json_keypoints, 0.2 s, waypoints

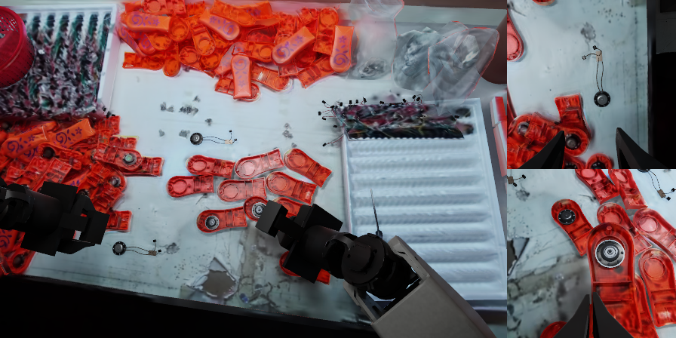R 458 18 74, 25 66 -71, 94 -34 2, 3. L 417 322 118, -2 -26 -97, -100 9 0, 42. Camera 358 -39 782, 27 16 -95, 14 -98 -12
{"right": {"points": [428.4, -60.7, 159.2, 447.5, 22.0, 73.7, 468.8, 14.4, 74.0]}, "left": {"points": [419.8, 353.0, 234.1, 386.1, 324.4, 118.4, 447.6, 319.0, 118.3]}}

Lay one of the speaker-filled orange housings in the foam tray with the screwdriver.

{"right": {"points": [415.3, -84.6, 157.3, 458.4, -11.6, 71.8, 474.5, -23.5, 72.2]}, "left": {"points": [419.8, 352.7, 234.2, 386.0, 324.4, 118.4, 447.9, 318.9, 118.3]}}
